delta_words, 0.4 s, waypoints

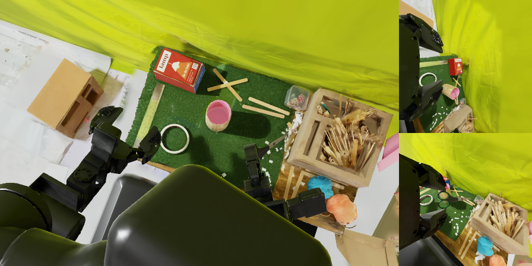R 128 1042 89, 2 74 67, 28 64 -72, 58. L -143 1017 188, 38 59 71, 88 1 -48, 82. Camera 1212, 0 99 14, 100 0 0

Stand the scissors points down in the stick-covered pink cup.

R left 19 up 35 away 31 tipaway 4 cw 19 tipleft 21 close 13
